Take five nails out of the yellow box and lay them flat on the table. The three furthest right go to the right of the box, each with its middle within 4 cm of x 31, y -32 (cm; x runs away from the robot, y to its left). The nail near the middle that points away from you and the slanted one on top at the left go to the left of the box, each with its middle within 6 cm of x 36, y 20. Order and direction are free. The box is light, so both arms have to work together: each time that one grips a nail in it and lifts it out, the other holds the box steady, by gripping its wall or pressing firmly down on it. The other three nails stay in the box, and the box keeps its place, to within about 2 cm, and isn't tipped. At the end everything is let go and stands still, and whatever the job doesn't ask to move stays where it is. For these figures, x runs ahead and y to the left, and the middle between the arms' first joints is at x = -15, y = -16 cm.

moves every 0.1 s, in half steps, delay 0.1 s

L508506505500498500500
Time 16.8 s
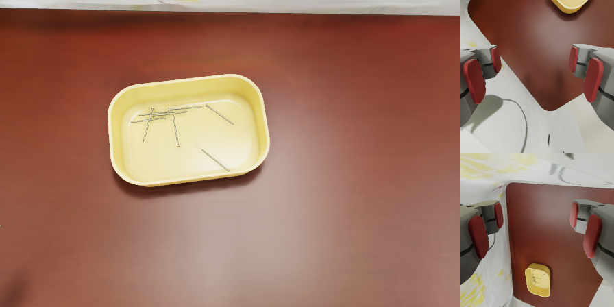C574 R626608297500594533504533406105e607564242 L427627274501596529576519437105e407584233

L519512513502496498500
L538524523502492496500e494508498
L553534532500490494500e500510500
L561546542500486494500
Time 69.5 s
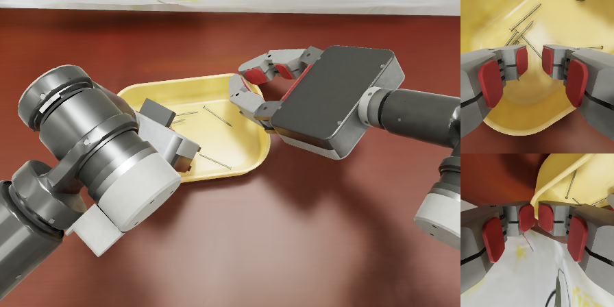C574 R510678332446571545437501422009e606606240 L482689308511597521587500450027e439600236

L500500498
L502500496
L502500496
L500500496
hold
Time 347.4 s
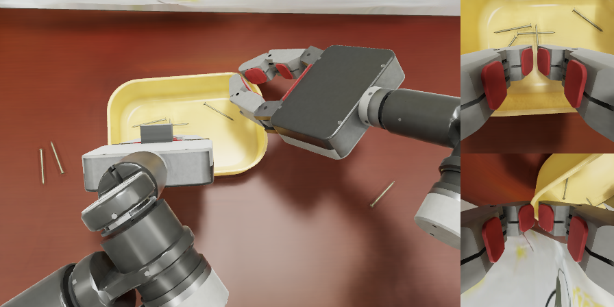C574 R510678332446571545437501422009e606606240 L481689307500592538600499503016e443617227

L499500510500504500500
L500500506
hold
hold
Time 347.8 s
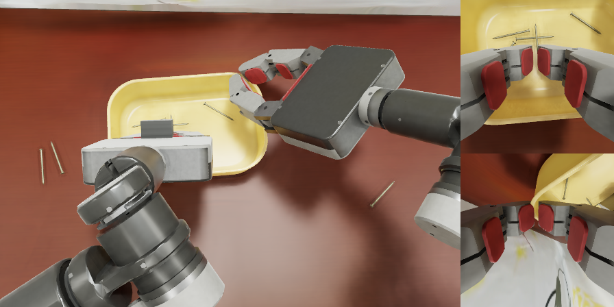C574 R510678332446571545437501422009e606606240 L482689309501592539600499500016e443617228

hold
L498502504500502500500
L499500508500504500500
L499500508500504500500
L499500510500506502500
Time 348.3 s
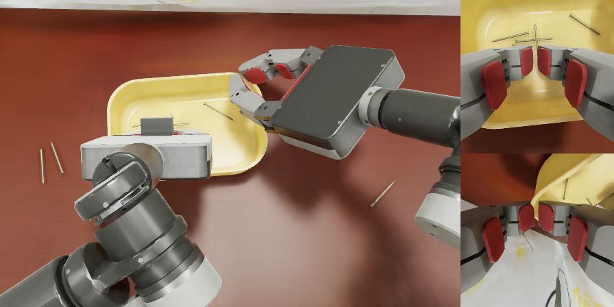C574 R510678332446571545437501422009e606606240 L482689310501592539600499498017e442616228

L499500510
L501500510500504500500
L501500510500506500500
L500500500500500500500
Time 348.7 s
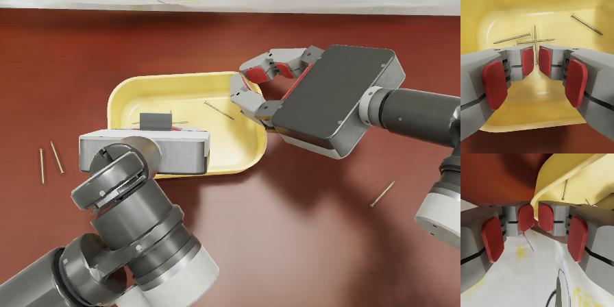C574 R510678332446571545437501422009e606606240 L481690312502592538600500495017e442615229

L500500500500500500500
L502502504
hold
L499500490
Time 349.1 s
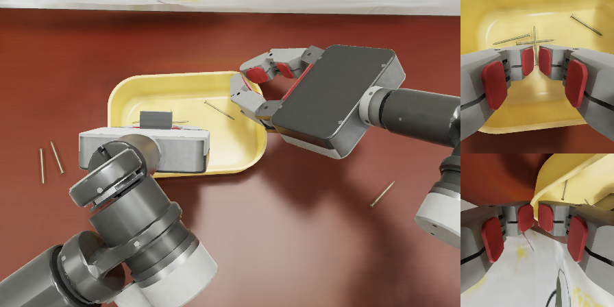C574 R510678332446571545437501422009e606606240 L481690312502592538600500494017e442615229

L499500490
hold
hold
hold
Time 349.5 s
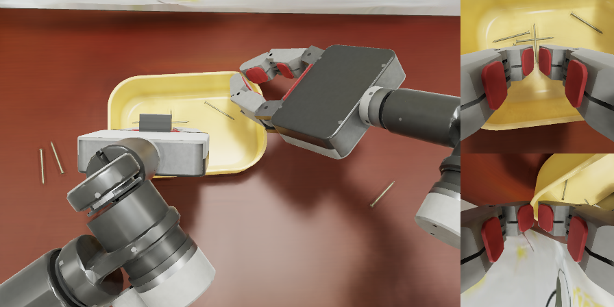C574 R510678332446571545437501422009e606606240 L481690311502592538600500494017e441616229

L500502498
hold
L502502498
L504502496
L504502496
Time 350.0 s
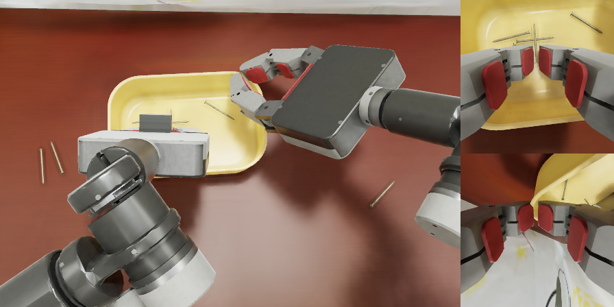C574 R510678332446571545437501422009e606606240 L481690311502592539600500494017e441616228

L504502496
L502502496
L504502496
L504500496e512508493
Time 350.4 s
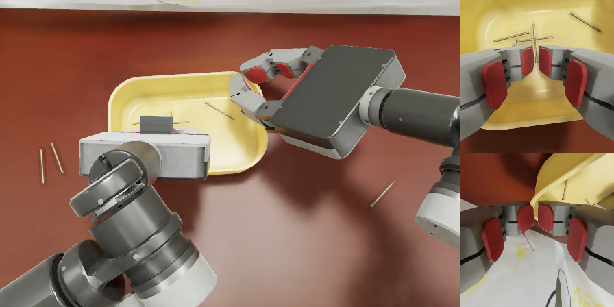C574 R510678332446571545437501422009e606606240 L481690311502592539600500494017e442616228

L504500496e510508493
L506502496
L502502496
L504502494
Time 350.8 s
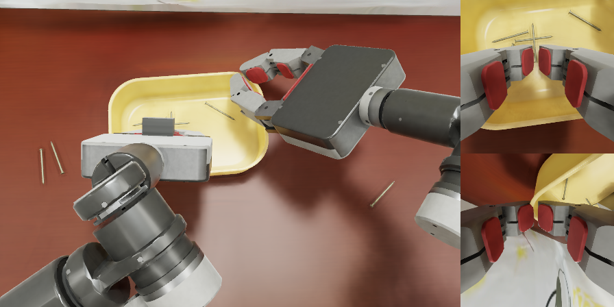C574 R510678332446571545437501422009e606606240 L482690310502592539600501494017e443617227

L504502496
L504502496
L504500496
L504500496
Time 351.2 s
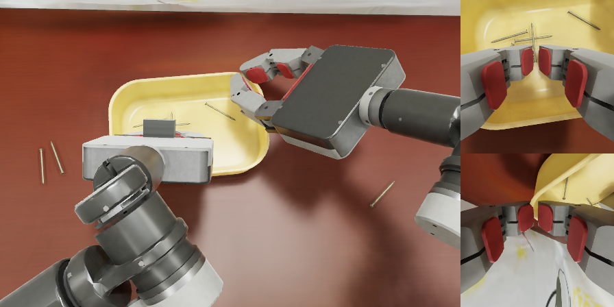C574 R510678332446571545437501422009e606606240 L482690309502592539600500494017e443618227

L504502494
L504502496
hold
hold
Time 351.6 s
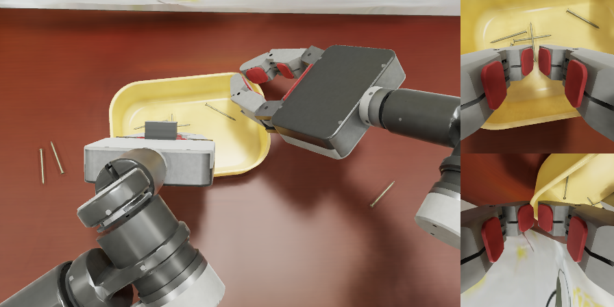C574 R510678332446571545437501422009e606606240 L483690309502592539600500494017e443618227

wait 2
L502502496
L504502494
L504500496
L504500496
L504502494
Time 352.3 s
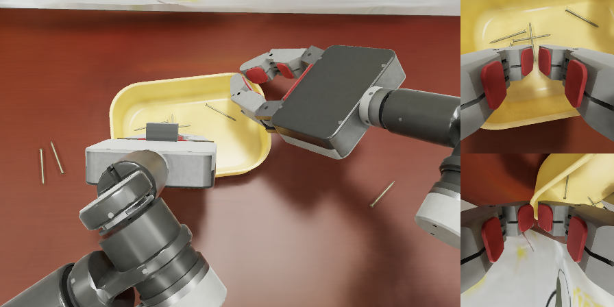C574 R510678332446571545437501422009e606606240 L483690308502592539600500494017e444618227

L504502496
L500498500
L498496502
L498492502492500501500
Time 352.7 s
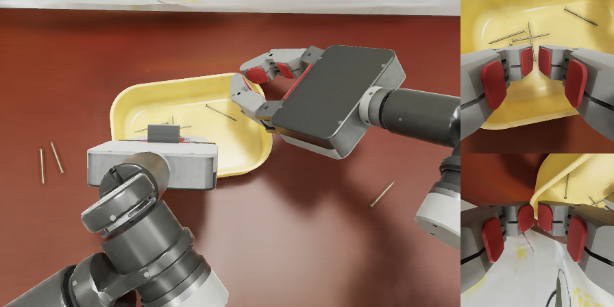C574 R510678332446571545437501422009e606606240 L484690307502592539600500494017e444617227

L498488504486500501500
L498492504492500501500
L500494504
hold
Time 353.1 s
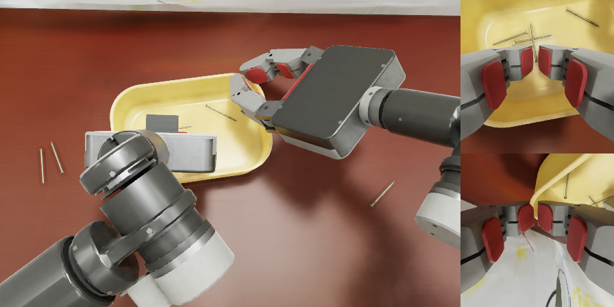C574 R510678332446571545437501422009e606606240 L483688308501595533600501494017e446612230

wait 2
L498502500500498500500
L496500502500494500500
L494500502498494500500
L494502500498494500500
L496500502
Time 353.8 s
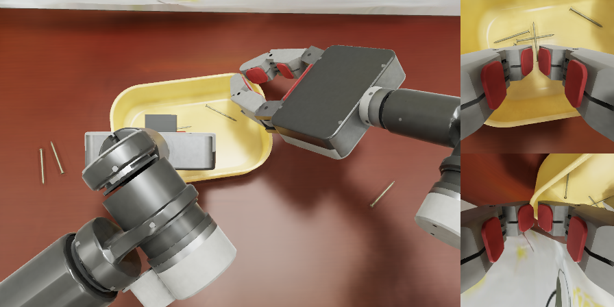C574 R510678332446571545437501422009e606606240 L482689308500595532600501497017e447611230

L496500502498496500500e493488509
L496500502498494500500e493484511
L492498505500494500500
L496498502
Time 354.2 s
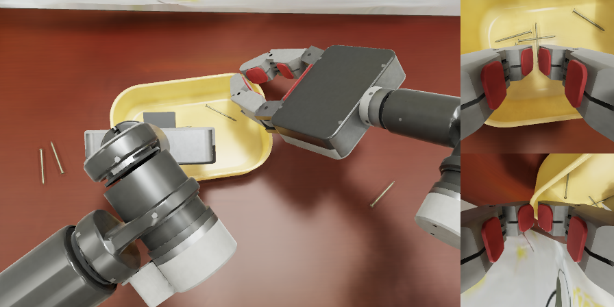C574 R510678332446571545437501422009e606606240 L482689308499595530600500501017e446608232

L496500500498496500500
L496500500498494500500
L496500502500494500500
L496500502500494500500
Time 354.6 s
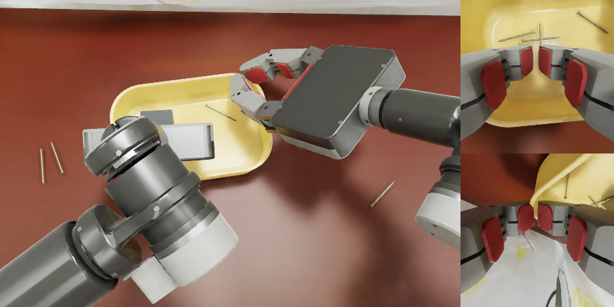C574 R510678332446571545437501422009e606606240 L481689308498596530600501504017e446607232

L496500502
Le494490506
Le494492504
hold
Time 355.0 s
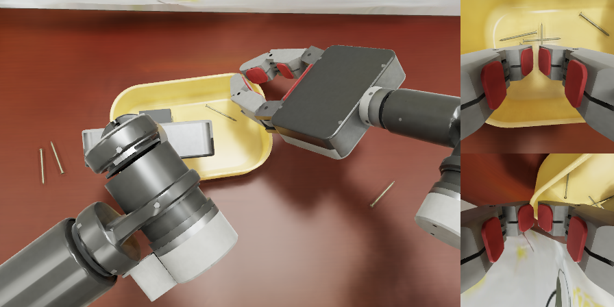C574 R510678332446571545437501422009e606606240 L480689308498596529600500507017e446607233

hold
hold
hold
hold
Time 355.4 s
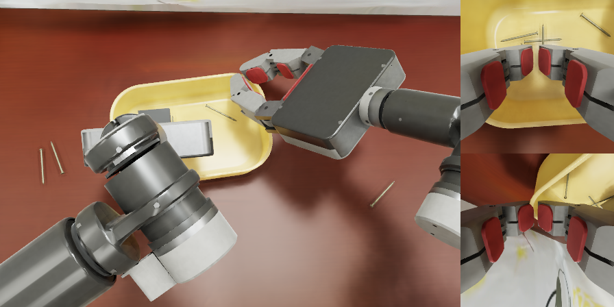C574 R510678332446571545437501422009e606606240 L480689309498596529600500507017e446606233

L500502500
L500504500
hold
L500502500
L500504500
L502506500
L500506500
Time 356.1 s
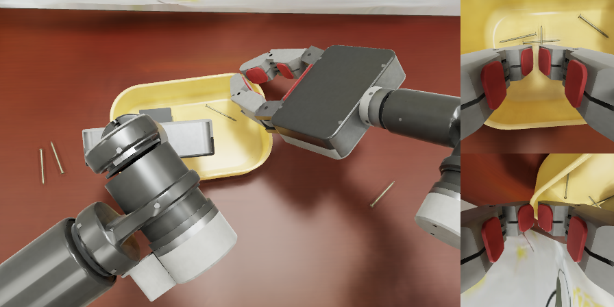C574 R510678332446571545437501422009e606606240 L480689309498595530600500507017e446607233

hold
hold
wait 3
L500500500502500500500
L500500498506500500500
